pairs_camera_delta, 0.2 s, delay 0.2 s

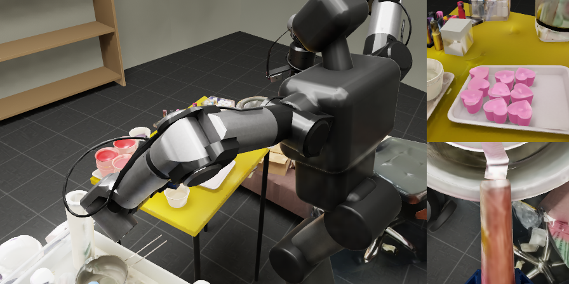R 305 -145 1433, 1 78 62, -1 -62 78, 21. L -145 72 1105, 30 -32 90, 95 17 -25, 99. Camera 843, 0 -83 -56

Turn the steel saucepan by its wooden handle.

R: position x=-3 y=-18 z=+27 rotation rx=-0.1 ry=-10.5 rz=-7.1 grip=-11 | L: position x=+0 y=+0 z=+0 rotation rx=+0.0 ry=+0.1 rz=+0.0 grip=+1
